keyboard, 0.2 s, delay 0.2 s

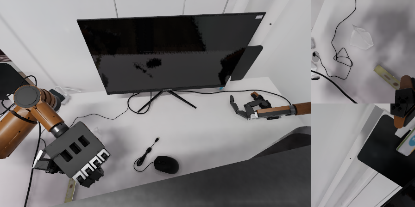R 486 616 490, -12 -10 99, 98 17 13, 95, tips -94 -62 158, -136 -163 151, -111 -183 149, -37 -90 43, -19 -109 34. L -268 592 116, -31 95 6, 95 31 -6, 51, tips -96 74 149, -104 127 154, -80 144 150, -37 91 42, -19 109 35. Base. Head -12 55. Camera 705, 0 82 58, 100 0 0

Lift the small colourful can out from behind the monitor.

R> a14 f7 w23 k3 q6 x21 thumb 0 -2 -1 index 5 6 1 middle 5 6 1 L> x1
